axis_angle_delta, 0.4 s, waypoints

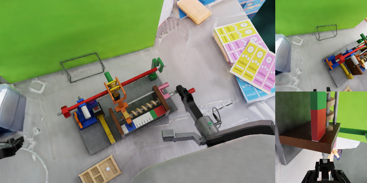R 356 -186 70, 95 6 -31, 31 5 95, 24. L 319 347 243, 41 -39 -82, -32 -91 27, 23. Camera 117 64 928, 32 -11 -94, -32 -95 0

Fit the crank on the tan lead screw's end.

right position: -0.2 0.7 0.0; gripper: 0.0
left position: 0.0 0.0 0.0; rotation: 0.05 0.45 0.89 0.1; gripper: 2.3
